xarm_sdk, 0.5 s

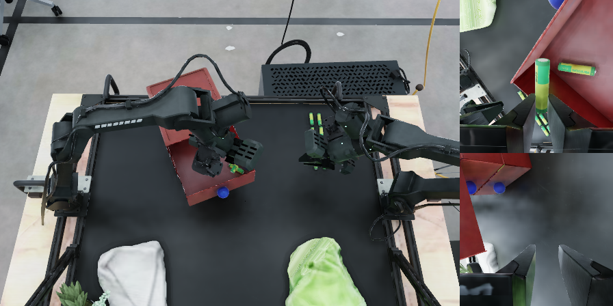R 76 -192 159, 1 72 -69, 0 -69 -72, 19. L 48 -16 237, -8 -45 -89, 51 75 -42, 9. Camera -309 -5 1037, 42 1 -91, 1 -100 -1
right.set_servo_cartesian([76.5, -191.9, 159.2, -133.8, -0.5, -0.4])
right.set_gripper_position(199)
left.set_servo_cartesian([48.1, -16.0, 237.1, -154.6, 9.8, 150.2])
left.set_gripper_position(98)

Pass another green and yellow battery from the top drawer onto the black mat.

right.set_servo_cartesian([66.2, -174.1, 183.4, -125.1, -0.6, -0.2])
right.set_gripper_position(202)
left.set_servo_cartesian([56.4, -44.2, 246.2, -145.5, 7.1, 163.9])
left.set_gripper_position(0)
